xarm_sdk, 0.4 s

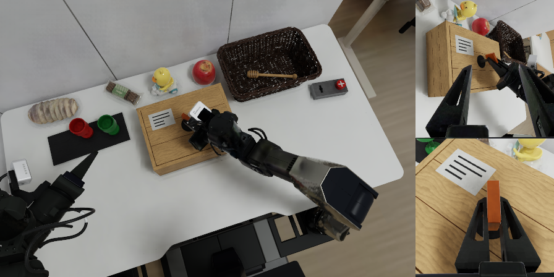R 394 -20 142, 73 52 -45, 58 -81 0, 10. L 319 206 295, 69 -62 -38, -9 -59 80, 45. Camera 132 9 855, 26 -9 -96, -31 -95 0
right.set_servo_cartesian([393.7, -19.6, 141.9, -180.0, -62.9, 35.4])
right.set_gripper_position(91)
left.set_servo_cartesian([319.4, 206.0, 294.8, 115.3, -27.5, 36.0])
left.set_gripper_position(421)

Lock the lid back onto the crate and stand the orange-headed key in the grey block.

right.set_servo_cartesian([395.0, -21.6, 137.2, -179.7, -62.5, 52.2])
right.set_gripper_position(0)
left.set_servo_cartesian([319.4, 206.0, 294.8, 115.2, -27.6, 36.0])
left.set_gripper_position(426)
